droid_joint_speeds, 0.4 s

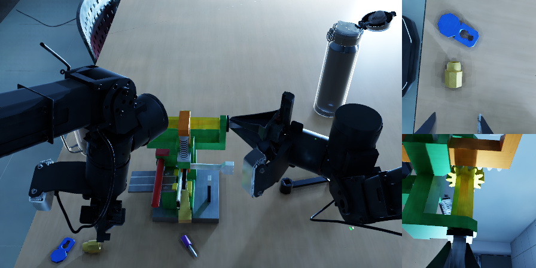R joints 10 113 59 57 -49 -90, 469 -78 167, 49 87 -1, 2 0 100, 10. L joints -33 122 105 -79 -13 -131, 344 130 71, 1 23 -97, 99 14 4, 33. Camera -58 -41 600, 75 3 -65, 5 -100 0

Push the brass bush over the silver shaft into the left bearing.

[0.00, 0.00, 0.00, 0.00, 0.00, 0.00, 1.00, 0.00, 0.02, -0.01, 0.00, 0.00, -0.01, 0.61]
